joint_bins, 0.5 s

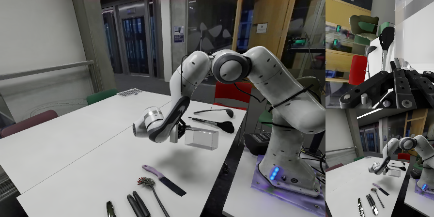R joints 25 43 -1 -97 -38 75 48, 456 9 153, -45 -85 -26, -15 37 -92, 3. Camera 90 750 657, 54 -73 -41, -81 -58 -5

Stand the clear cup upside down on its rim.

112 144 139 144 140 118 69 0
